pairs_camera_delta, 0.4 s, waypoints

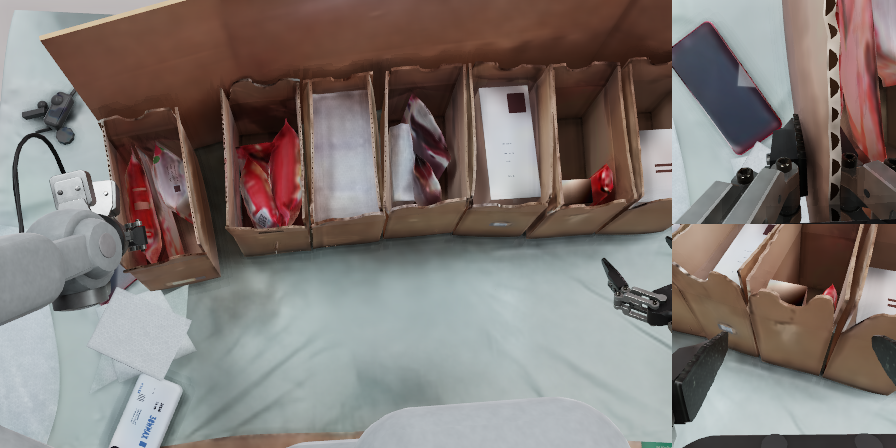R 394 35 1065, -28 -60 75, 94 -32 9, 92. L -297 22 1152, -6 0 100, 98 -19 5, 6. Camera 1275, 0 -25 -97

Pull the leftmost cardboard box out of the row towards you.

R: position x=-4 y=+2 z=-9 rotation rx=-4.4 ry=+2.0 rz=-14.9 grip=-71 | L: position x=-14 y=+50 z=-49 rotation rx=+0.6 ry=+2.0 rz=+7.0 grip=-6
